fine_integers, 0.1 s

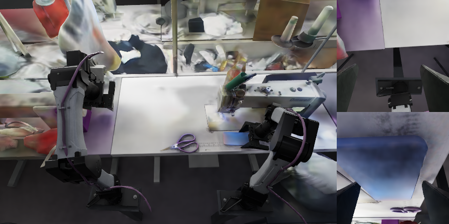R 290 -322 11, 2 22 -97, -100 7 0, 87. L 271 318 296, 44 -1 -90, -3 -100 0, 87. Camera -162 23 889, 57 4 -82, 4 -100 -2
29030,-32214,1133,-20234,21728,2277,8673,27121,31768,29588,30524,-392,7074,8700

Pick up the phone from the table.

29373,-32220,1237,-20207,21619,1844,8699,27127,31766,29602,30519,-393,7085,8700
